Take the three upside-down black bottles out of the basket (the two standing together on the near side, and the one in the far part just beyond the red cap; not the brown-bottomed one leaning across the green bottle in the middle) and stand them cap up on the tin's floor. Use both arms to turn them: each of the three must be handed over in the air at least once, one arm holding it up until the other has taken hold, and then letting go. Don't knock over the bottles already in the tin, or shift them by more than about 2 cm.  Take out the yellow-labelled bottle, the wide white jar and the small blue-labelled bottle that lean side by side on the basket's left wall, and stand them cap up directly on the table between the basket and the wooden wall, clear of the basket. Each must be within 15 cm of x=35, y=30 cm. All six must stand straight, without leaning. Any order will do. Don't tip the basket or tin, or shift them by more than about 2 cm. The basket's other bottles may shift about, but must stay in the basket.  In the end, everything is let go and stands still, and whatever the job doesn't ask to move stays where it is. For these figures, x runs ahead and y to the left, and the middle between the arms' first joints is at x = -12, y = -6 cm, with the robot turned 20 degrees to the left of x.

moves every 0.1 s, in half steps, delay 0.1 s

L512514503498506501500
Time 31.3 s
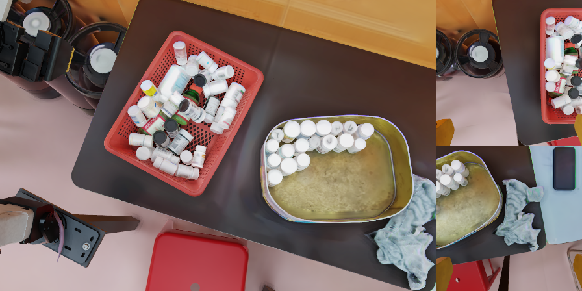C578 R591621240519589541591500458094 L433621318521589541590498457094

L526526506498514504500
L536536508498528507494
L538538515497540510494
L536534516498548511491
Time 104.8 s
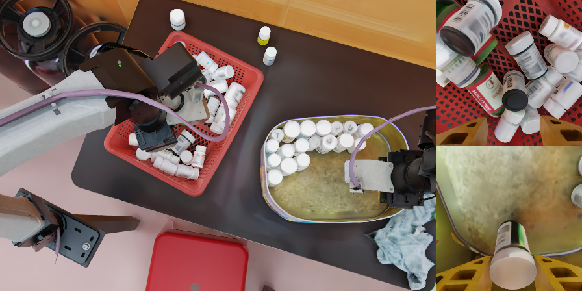C578 R581677271502600504505496600030 L471669296504600502532501405040

R495516486492502503500 L481526487491496511500
R494516485491502504500 L481526487491496511500
R495512486492502503500 L479524485491496511500
R495508489494502502500 L483520487493496510500
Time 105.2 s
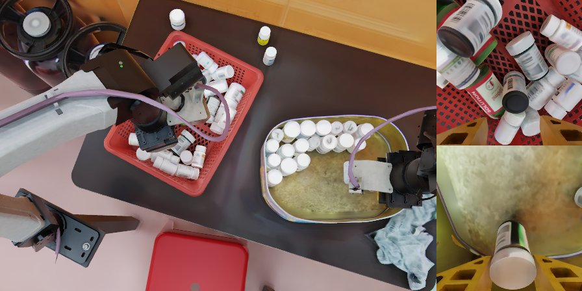C578 R581679271502600502505498600030 L471671296503600501532500405040

R496502491 L487512492496496508500
R497500492 L492504496496498505500
R498500494 L495502496
R498500497 L495500496
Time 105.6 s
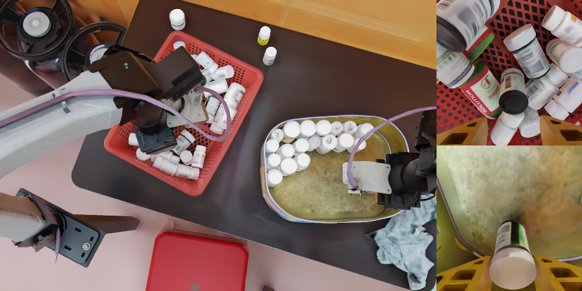C578 R581679270501600501506499600030 L470673295500600499533499406040

hold
hold
hold
hold
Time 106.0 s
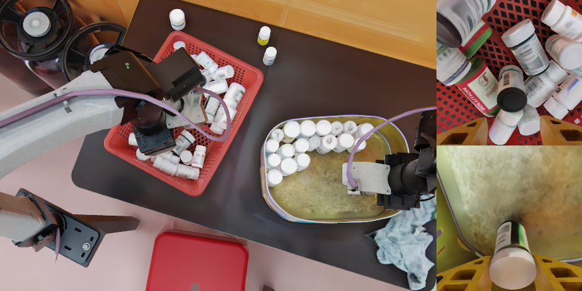C578 R581679270501600500506500600030 L469673295499600498533499406040

hold
L503498500
L503498500
L501498502
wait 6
R500502500 L501506502
R500506500 L500516500
R500508500 L498526501
R501510502 L497534500
R502508506 L498528501
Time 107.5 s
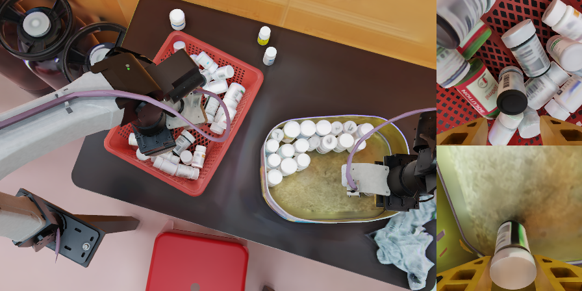C578 R580680269500600499506501600030 L469675295499600498533499406040

R503508508 L501526502
R503508508 L501528502
R503508508 L500530500
R503508508 L500530500
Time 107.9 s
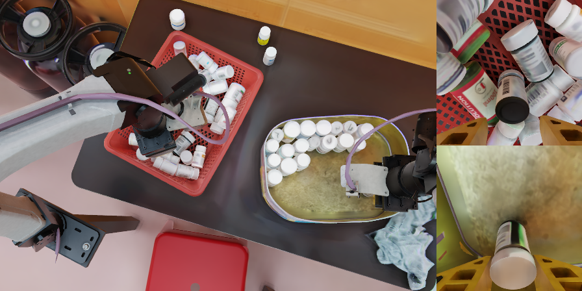C578 R580681269500600499506501600030 L469677295500600499533499406040

R504508509 L501530502
R503506508 L500526500
R503506508 L499524498
R503504508 L499522498
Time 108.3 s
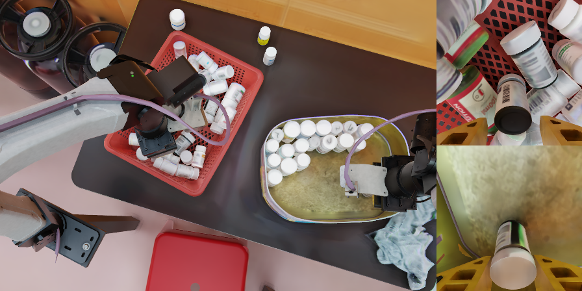C578 R580682269500600499506501600030 L469679295500600499533499406040

R503504508 L499522498
R503504508 L496520498
R503504508 L496518498
R503504508 L496516498
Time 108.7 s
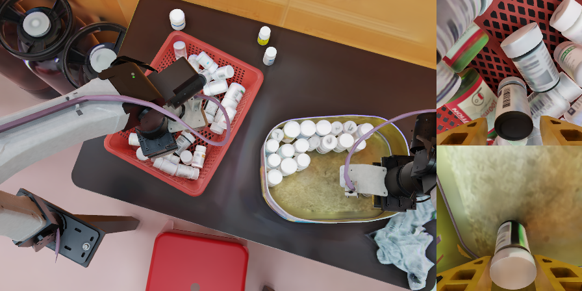C578 R580682269500600499506501600030 L469680295500600499533499406040

R503502508 L498514497
R502504506 L498514497
R502502506 L496512498
R502502506 L497508500
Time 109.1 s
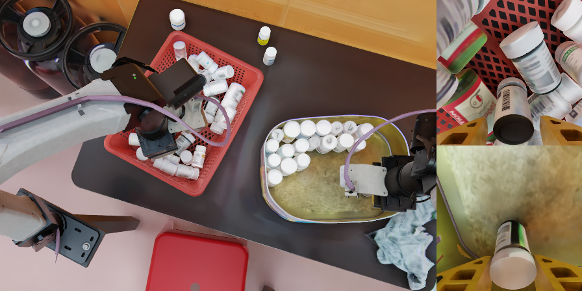C578 R580682269500600499506501600030 L469682295500600499533499406040

R502502503
R502502503
R502502503
R502502503
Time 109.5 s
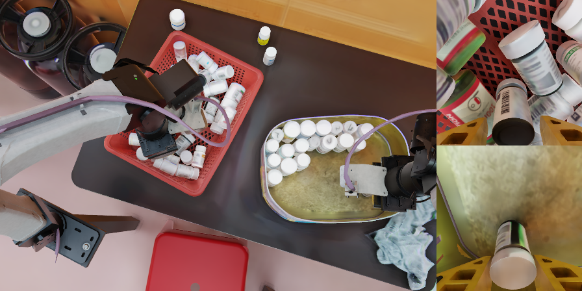C578 R580682269500600499506501600030 L469682295499600499533499406040

R502502503
R502502503
R502502503
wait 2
R501502502500500500519 L500500500500500500482
R501502502502500499519 L500500500500500500482
R500500500500500500512 L499500498500500500491
R496490488 L499500498500500500494
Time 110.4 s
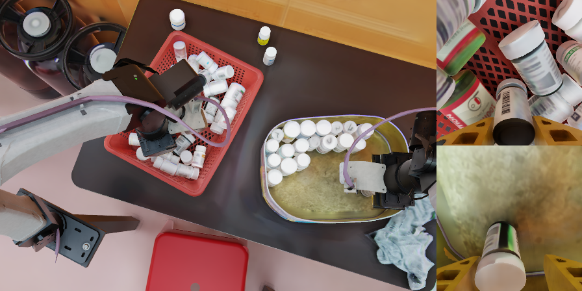C578 R581684271501600501506498600048 L469682295499600499533499406028

R496488488 L499500498500500500494
R496488488 L499500498500500500494
R497470490 L500486500500500500504
R497452492 L500472500
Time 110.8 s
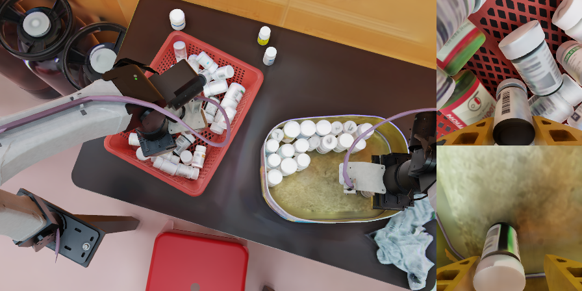C578 R581684270501600500506500600048 L469682295499600499533499406028

R499418498 L500446500
R501392502504500502500 L500420500
R487382502511496512500 L502414499497498490500
R470384500515490524500 L500420497495496479500
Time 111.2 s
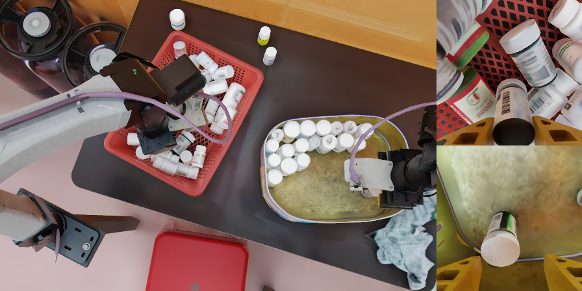C578 R581675271500600500506500600048 L469678295499600498533499406028

R462408493513488528500 L498436494494496475500
R447426499516486535506 L502444493491496467500
R434440504519484540506 L510448493488498459500
R417446511524482547505 L513452491486498453500
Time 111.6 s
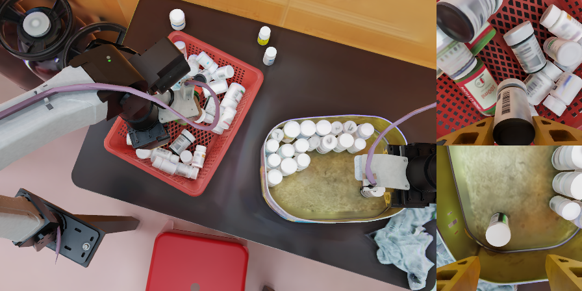C578 R576664272489599505501495600053 L468670296509600496536493407028

R408446520531482549500 L515454489485498449500
R404450525534480550500 L522454489486500446500
R402456525533480552500 L529452492487500445500
R400462529535480551506 L531450492489500444500
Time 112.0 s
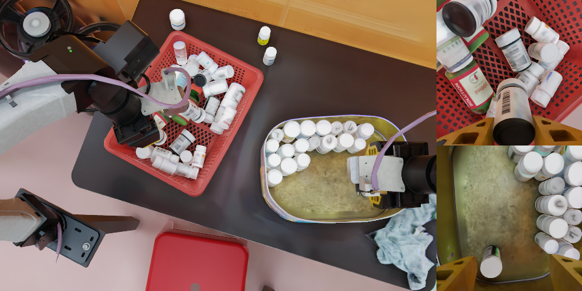C578 R566659273467593513497485599056 L467666295528595488538477410028

R398464533536480553506 L534448492488500442500
R398460533538480552506 L536446491489500441500
R400454536540480552500 L537444493489500441500
R402452535540482552500 L539444492491500440500
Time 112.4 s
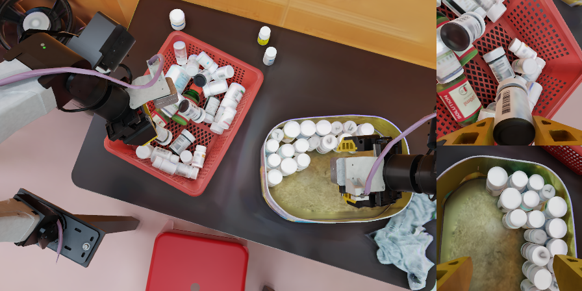C578 R552659276445581518493474596063 L469663295548586482535462414028

R402450535542482554500 L540442493491498440500
R403448533542482554505 L540442493491498440500
R404446535542482554505 L541440495492498439500
R406444534542482554505 L542438497490498438500
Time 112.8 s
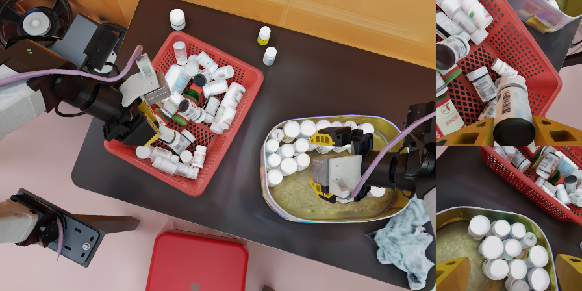C578 R539657279426564522493460592067 L472660293566572478528449418028

R408444533540482555500 L540438498490496438500
R409446532538484556500 L542436499490496438500
R411446530537484557500 L539434499491496437500
R412446532537482557505 L540432501491496437500
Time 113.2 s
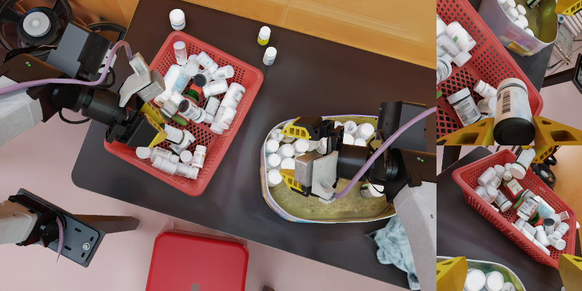C578 R525655283412542523497446584071 L476658292581553476519437424028

R414440531538482556505 L538430502494496438500
R413438534539482553500 L538430505495496439500
R414438531534482547500 L535426507498498442500
R421442528532482541500 L530426508502502449500
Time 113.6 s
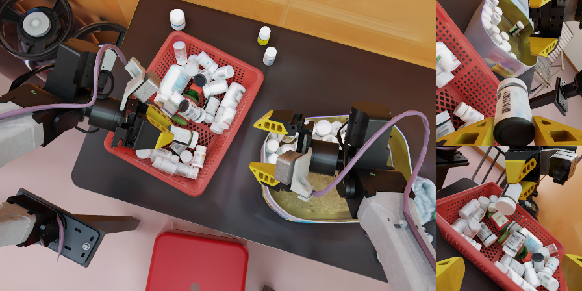C578 R513653286404519522506438579075 L479657291592532479509428432028

R421452521526484533500 L532422506507504455500
R424462511520486525500 L533424501509506461500
R434462504519490519500 L530434498508506467500
R450462502517494513500 L525444497507504472500
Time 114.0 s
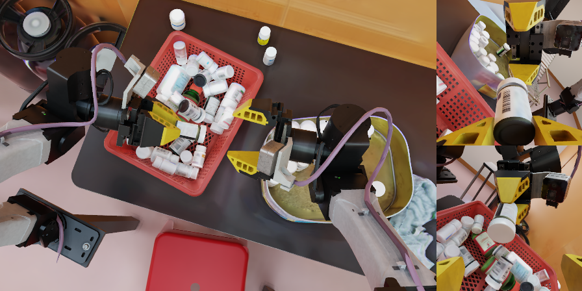C578 R503651290402506517509434575075 L483653292597516481499425434028

R474470504513500508500 L518450497508504477500
R483480507511502505500 L513454498511504482500
R483490507507502502500 L507460500512504486500
R479494508507500502500 L506468498510504490500
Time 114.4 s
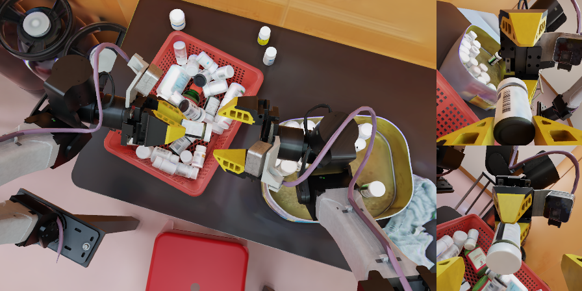C578 R498647289401502515510432572075 L485650292598509481494424435028

R477494509507500502500 L505474496509504491500
R478494511507502502500 L503476498510504493500
R481488511507502502500 L503478498510504493500
R488486511508502501500 L503484498506502495500
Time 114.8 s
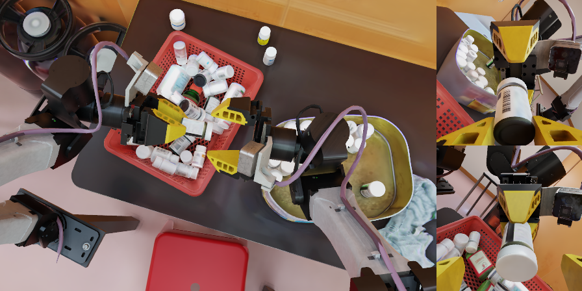C578 R495649289401502515510433573075 L486648292598507481492425434028

R493486510508502501500 L502486499505502496500
R495488511508502501500 L502490499
R494488509508502501500 L501492502
R496488508508502501500 L500492503
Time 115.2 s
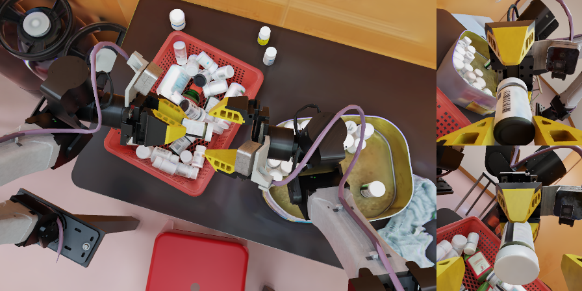C578 R494648289401502515510432573075 L486647292598506480491426433028

R495490506507500502500 L501494502
R498494504 L500496500
R500496503 L500498500
R500498500
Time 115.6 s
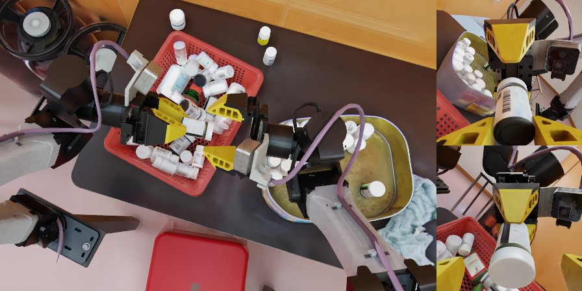C578 R494647290401500515511430571075 L486646292598506480490427432028

hold
hold
hold
hold
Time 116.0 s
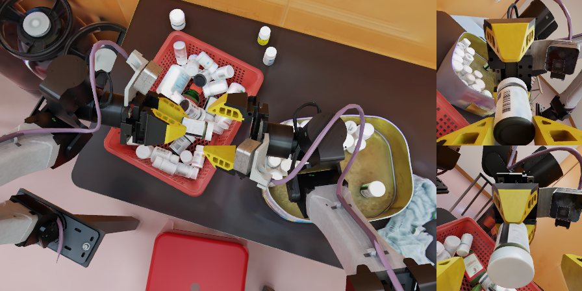C578 R494647290401500515511430570075 L486646292598505480490427432028

hold
R500502500500500500460
R500502500500500500460
R500502500500500500468
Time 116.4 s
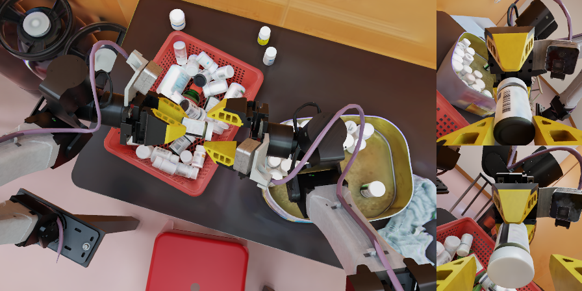C578 R494647290401500515511430571047 L486646292598505480490427432028

R500500500500500500489
R500498500500500500493
R500498500500500500494
R500498500500500500494
R500500500500500500504
hold
L500502500500500500517
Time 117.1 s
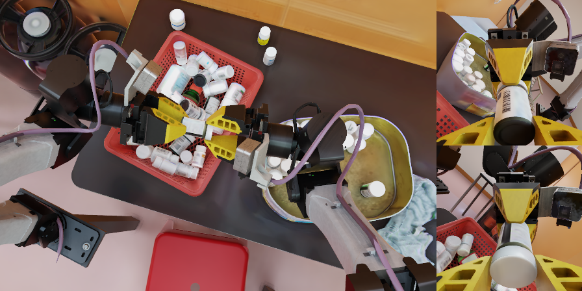C578 R494647290401500515511430571031 L486646292598505480490427432028

L500502500500500500517
L500502500500500500511
hold
hold
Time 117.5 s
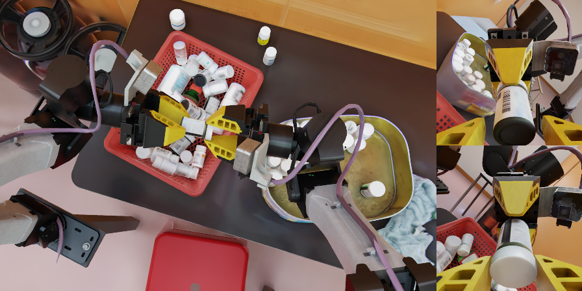C578 R494647290401500515511430571031 L486646292598505480490427432044

hold
R518500497 L482500503
R534500492 L465500506
R561500485496504491500 L465508516508500514500
R581498476490506483500 L471518521514500527500
R570494471491506484500 L483520515512502526500
R565488463490504475500 L490536507510502535500
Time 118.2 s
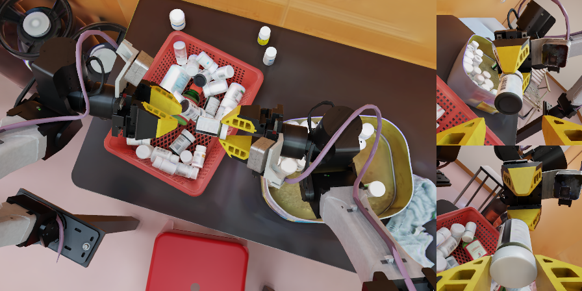C578 R502648291402505519511432572031 L483644296598511482494432427044

R562500460482506469500 L495554506507498544500
R569506455473508460500 L501550512514496549500
R578506448470512455500 L506550515517494554500
R588508444467514452500 L504556512517494557500
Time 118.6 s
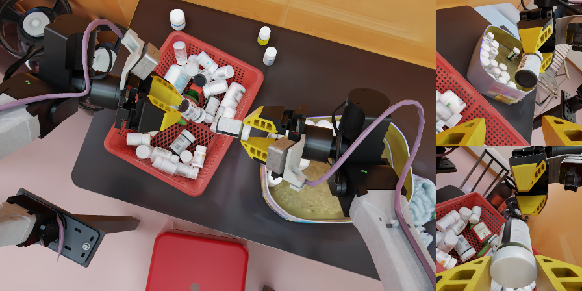C578 R511646290405519524506434575031 L484645299595529485505440420044

R586508435466514450500 L503558515516492560500
R581508431465512452500 L501554522518492559500
R575506430466512453500 L500552524520492557500
R574500436466512453500 L499550526520490557496
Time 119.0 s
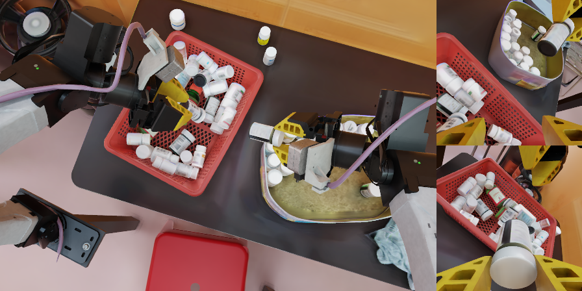C578 R524647287415544529499444583031 L487649301585553491520453414044

R576496437469512454500 L499548526520490557500
R577490439470512455500 L498546528521490556500
R578490438470514455500 L495544531522490558500
R578490438468514456500 L494542532522490558500
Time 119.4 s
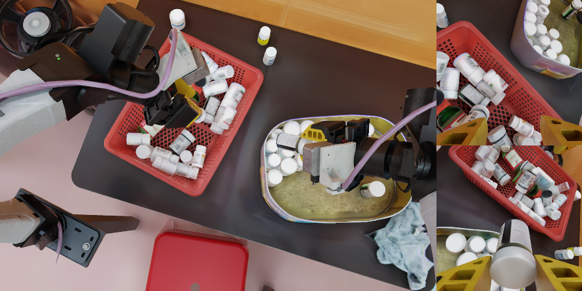C578 R536648283431566528494456590031 L490653304570572500531470410041

R578490438468514456500 L492540530522490558500
R580490439468514456500 L491540531522490558500
R580496439467514455500 L489540533524490560500
R578508441465516456500 L488540531524490560500
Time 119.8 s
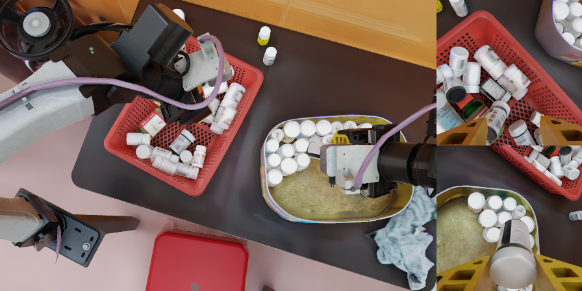C578 R548646280451583525494468594031 L493656308550586512537491408041

R578522441464518457500 L486538532525488558500
R573540444462520458500 L482538530525488558500
R568552448461520457500 L481536531525488558500
R557568456461520457500 L479536533525486558495
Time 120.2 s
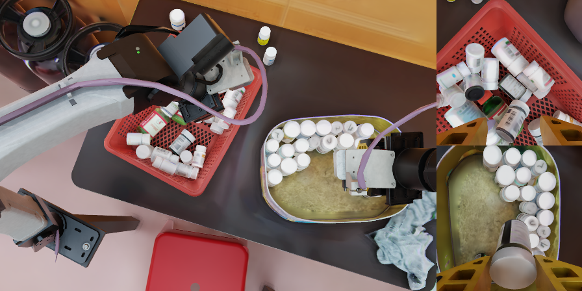C578 R559648275473595519496480598031 L496660312528593524538513408041

R548584457461520457500 L478536534525486558495
R532598462468516466500 L474534532524486557500
R519600471476512473500 L471532528523486552500
R513584481484508482500 L468526524519488546500
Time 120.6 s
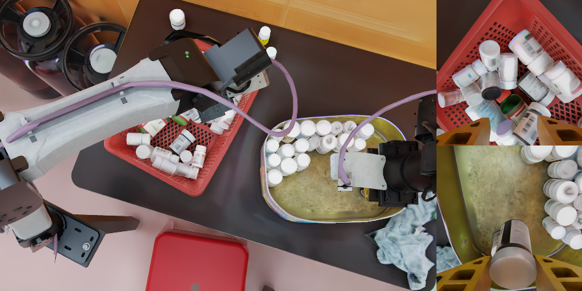C578 R566660271494600505503495600031 L497664316506593537534532412036

R510572490492506489500 L466530525518488541500
R505560494495504494500 L467532526515490538500
R503554490 L472534526515490534500
R499544488 L474532522512492531500
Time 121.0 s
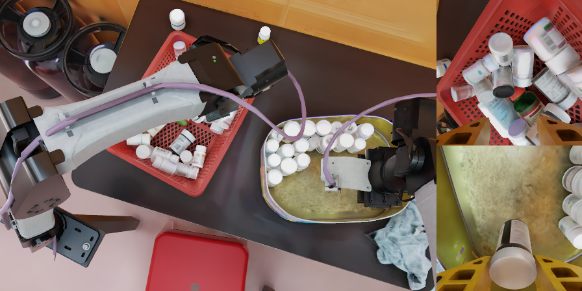C578 R568670271501600502506498600031 L496667319491589544530545416036

R497538485494498502500 L477528519509494523500
R495532484492498503500 L477524516507494517500
R494530482492498503500 L479524515505494514500
R493528480491498504500 L479528515504494512500
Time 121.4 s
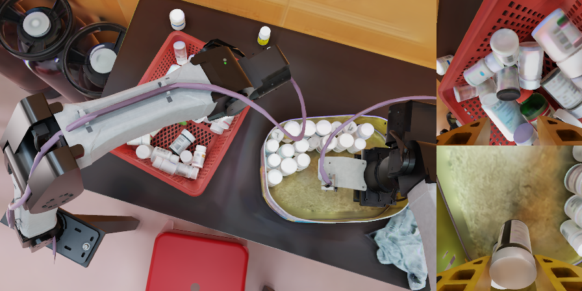C578 R568675272502600504507496600031 L495670321485587547528549418036

R494528478491498504500 L479534515501496512500
R494528478491498504500 L476538515501496512500
R492526476490498503500 L475538513499496513500
R494520478490498503500 L474534512499496513500
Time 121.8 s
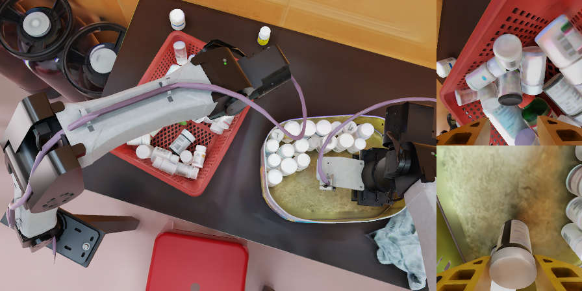C578 R568677272502600504507496600031 L496671322486586548529550418036

R494516478490498503500 L476530508499496513500
R492514476490498503500 L476528505498498514500
R494514475490498503500 L475528503499498516500
R494514475488498504500 L475526503499498516500
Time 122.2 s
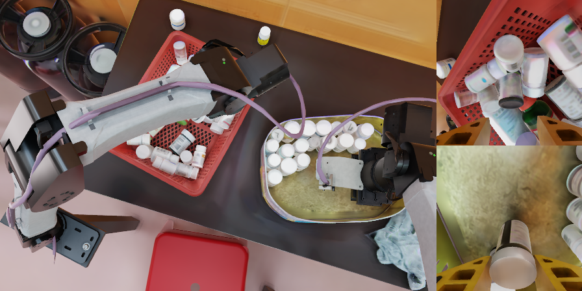C578 R568678272502600504507495600031 L496672323486586548529550419036

R494510478491498504500 L478524504498496514500
R494506482492498503500 L482514503500498510500
R495504484494498502500 L488504501
R496500491 L494496499
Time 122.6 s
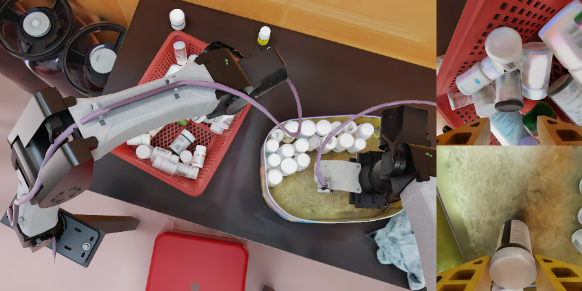C578 R568679270501600501507499600031 L493675324481586548527552419036

R496498495 L499494498
L499494498
L500496497
L502496499
